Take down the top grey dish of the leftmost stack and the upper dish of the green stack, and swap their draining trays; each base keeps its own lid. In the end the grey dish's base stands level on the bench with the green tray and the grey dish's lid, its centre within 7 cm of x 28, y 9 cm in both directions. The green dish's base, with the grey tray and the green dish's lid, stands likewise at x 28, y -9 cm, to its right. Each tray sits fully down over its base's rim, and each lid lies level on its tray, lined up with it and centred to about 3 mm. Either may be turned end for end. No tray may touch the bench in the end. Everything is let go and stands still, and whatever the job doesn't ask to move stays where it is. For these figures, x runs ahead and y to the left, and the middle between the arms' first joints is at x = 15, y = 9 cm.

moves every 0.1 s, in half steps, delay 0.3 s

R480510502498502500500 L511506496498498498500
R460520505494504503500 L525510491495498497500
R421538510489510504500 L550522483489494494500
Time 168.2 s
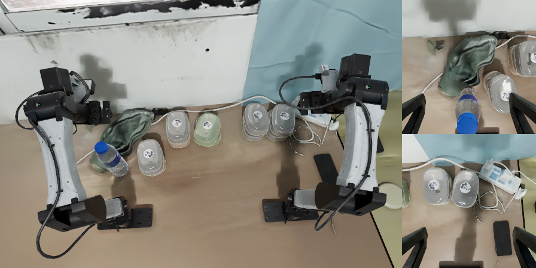C563 R588669361497589546600501505098 L411669353497588547600501505099

R395550517487520504500 L569526475486490490500
R374564521483528505500 L588534468482484489500
R372572523481536506500 L597538462479478487500
R370574526481540506500 L598548460477474486500
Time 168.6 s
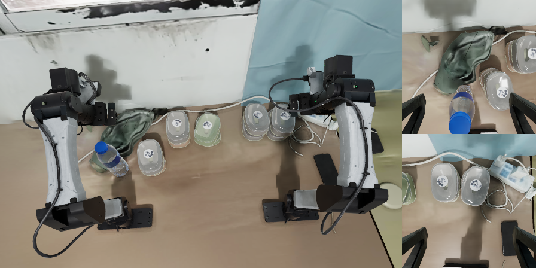C563 R578673361494591541600503508098 L417672351499591542600499504099

R369574526481542508500 L594556460477470486500
R365572527483542507500 L579572465479468486500
R359566530485540507500 L568586471481470485500
R354554535490538510500 L540600485490476490500
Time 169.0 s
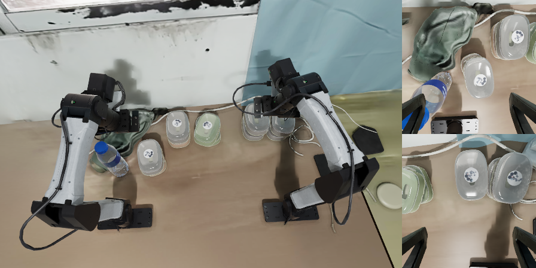C563 R553686364494596528600505501098 L434680346504596529600494507099

R350550537490536512500 L521606490495482493500
R350550535490534512500 L508592490499490496500
R345552532486532515500 L506578491501494496500
R370548522486528513500 L507556493498498498500
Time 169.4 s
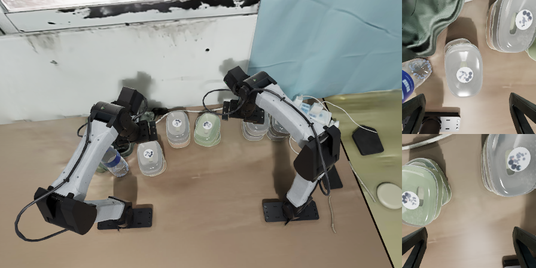C563 R530701366498599515599504487098 L444697342505598519598491519099

R395542515488524510500 L505544495494500499500
R437526510493518507500 L508528501494500501500
R463516509497512505500 L508524501492500501500
R481502506501508504500 L508514501
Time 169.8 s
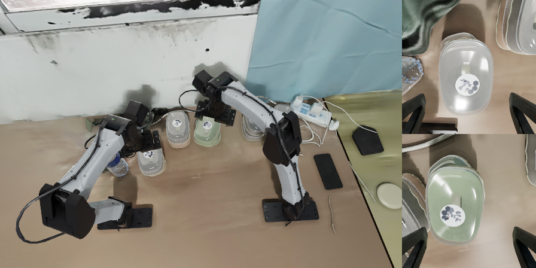C563 R507712371497600507597505474098 L444711341505598517597491522099

R485496507503504504500 L508506501
R487494504 L508502501
R487494504 L507502503
R489494504 L507502503
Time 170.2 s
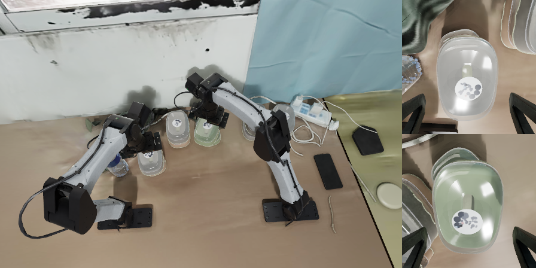C563 R503717371497600503595504469098 L444714341504599514597493523099

R489494504 L506502501
R489494504 L506502501
R492496501 L504502499
R496498501
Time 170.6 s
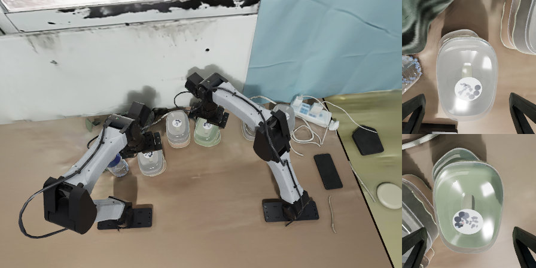C563 R503716372497600504595504468098 L444714341504599514597493523099

hold
hold
hold
hold
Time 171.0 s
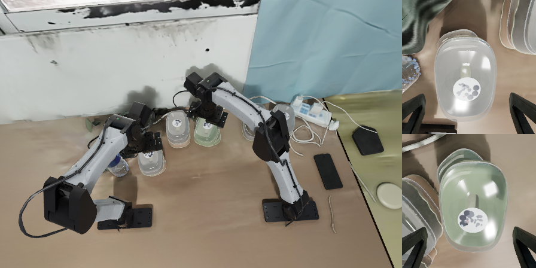C563 R501716372496600505595506468098 L444714341504599514597493523099

hold
hold
hold
hold
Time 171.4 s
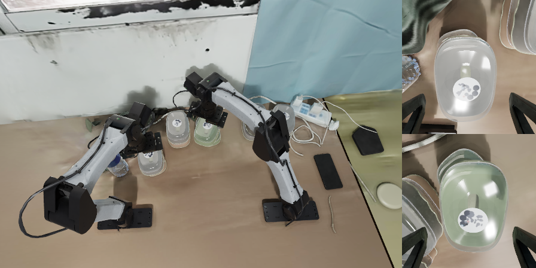C563 R501716372496600505595506468098 L444714341504599514597493523099

hold
hold
hold
hold
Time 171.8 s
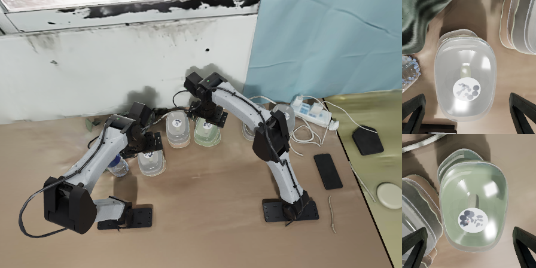C563 R501716372496600505595506468098 L444714341504599514597493523099

hold
hold
hold
hold
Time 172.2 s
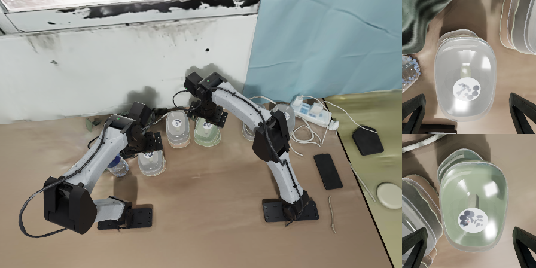C563 R501716372496600505595506468098 L444714341504599514597493523099

hold
hold
R502510500498502498500 L504512499494500501500
R504520499493504495500 L508524497488500502500
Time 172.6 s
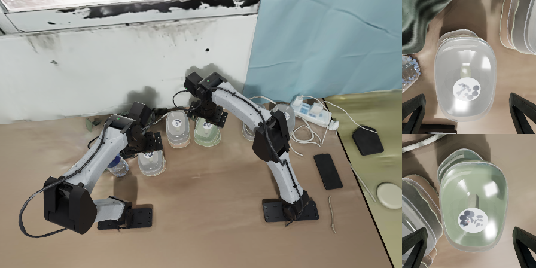C563 R501716372496600505595506468098 L444714341504599514597493523099

R504528499493504493500 L508532497485500505500
R502530502493502495500 L504532497487500504500
R502524502495502497500 L502526498489498504500
R502518502 L499522496489498504500
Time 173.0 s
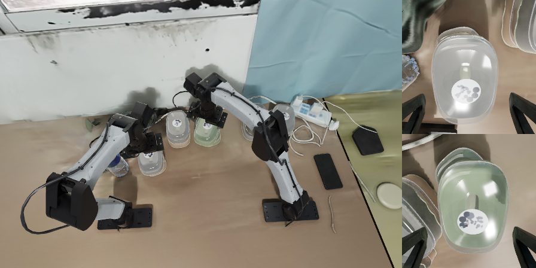C563 R501717372497600503595504468098 L445717341503599510597495523099

R504510501 L500514498492498501500
R506508499 L500506498
R506508499
R506508499
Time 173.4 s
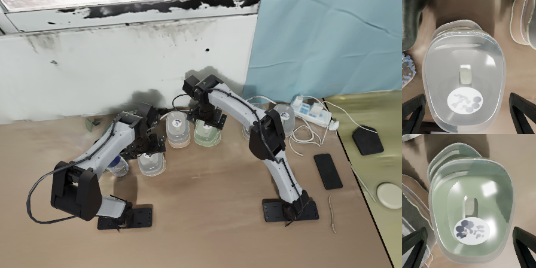C563 R501721371499600500594501467098 L445721340500600503597499523099

R506508499
R506508499
R506508497
R504504497
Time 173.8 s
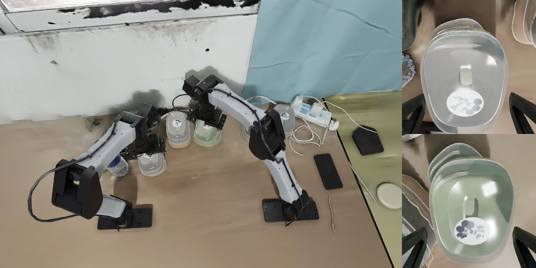C563 R501721372499600500594501467098 L445722340500600502597500523099

hold
hold
hold
hold
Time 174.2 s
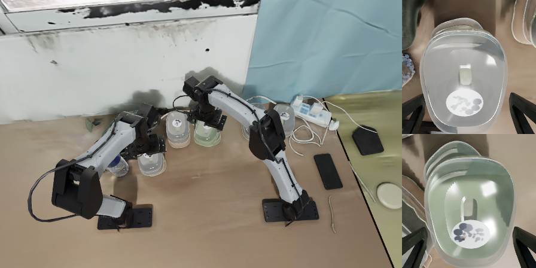C563 R502722371500600500594500467098 L445722340500600502597499523099

hold
hold
hold
hold
hold
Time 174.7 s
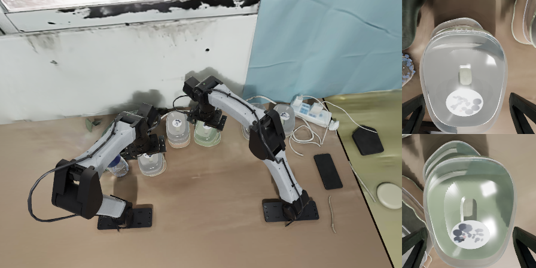C563 R502722371500600499594500467098 L446722340500600502597499523099

hold
hold
hold
hold
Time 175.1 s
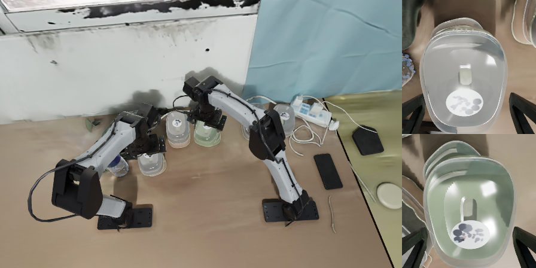C563 R502722371500600499594500467098 L446722340500600502597499523099

hold
hold
hold
hold
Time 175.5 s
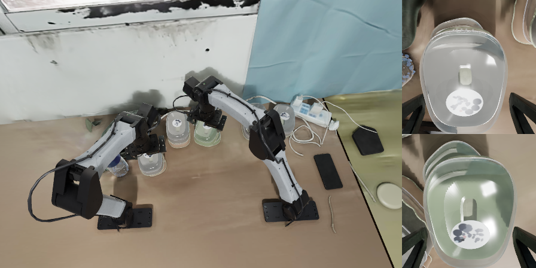C563 R502722371500600499594500467098 L446722340500600502597499523099

hold
hold
hold
hold
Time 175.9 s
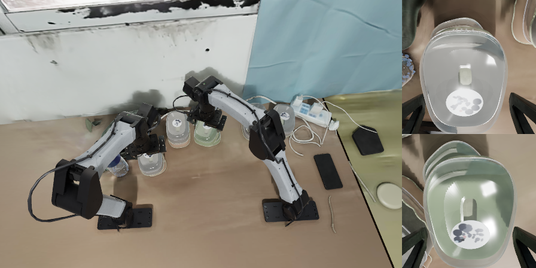C563 R502722371500600499594500467098 L446722340500600502597499523099

hold
hold
hold
hold
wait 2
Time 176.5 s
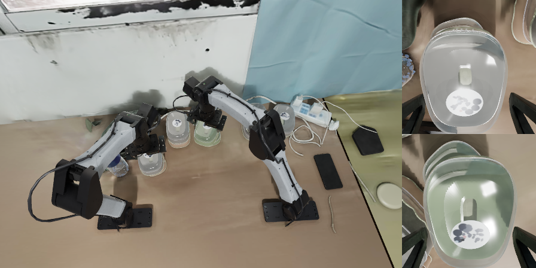C563 R502722371500600499594500467098 L446722340500600502597499523099

hold
hold
hold
hold
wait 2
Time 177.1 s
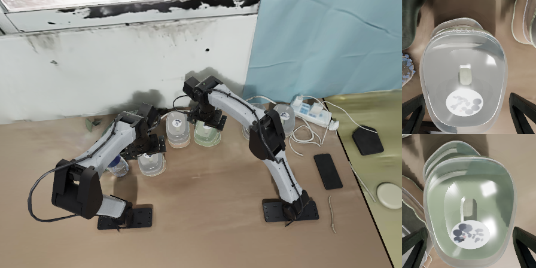C563 R502722371500600499594500467098 L446722340500600502597499523099

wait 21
R500506500497502496500 L498506500498500502500
R502512500 L496512501494500503500
R500516502 L496514499492500503500
R500520502497502496500 L498514498
R502520500495502495500 L500506502
R502520500495502495500 L500504500
R500520500 L500504500
R498520502
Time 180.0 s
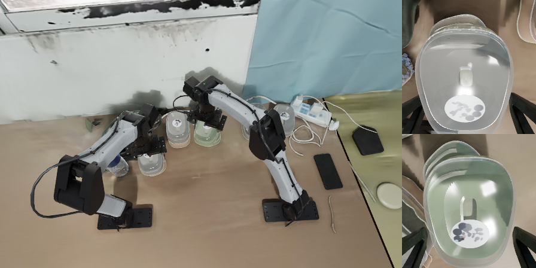C563 R502722371500600499594500466098 L445724340499600499597501523099

R498520502497500496495 L500504500498500500495
R498518502497500496495 L500504500500500500495
R498516502497500496490 L500502500500500500490
R498512502500500498490 L500500500500500500490
R500506502500500500490 L500500500500500500490
R502506500500500498495 L500500500500500500495
